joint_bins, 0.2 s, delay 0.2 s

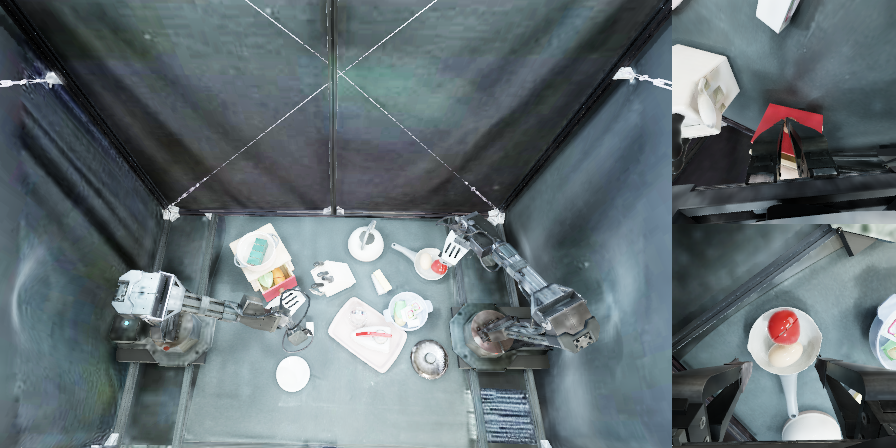R joints -64 -18 35 1 73 150, 224 -351 149, -2 -1 -100, -83 55 1, 55. L joints -1 6 35 39 55 26, 105 144 69, 52 -4 -85, -50 79 -34, 0. Camera -228 -13 1246, 45 0 -89, 1 -100 0

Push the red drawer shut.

128 128 128 128 128 128 232 137 124 133 131 122 133 0
